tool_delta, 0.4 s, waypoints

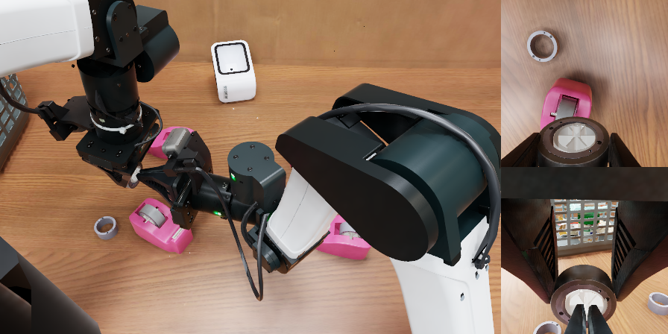R -158 426 324, -96 1 29, 29 1 96, 3. L -180 413 329, -14 99 2, 28 2 96, 41. Camera 545, 0 78 63, 100 0 0

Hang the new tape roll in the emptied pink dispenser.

R500500500500500500515 L501499501500499500494
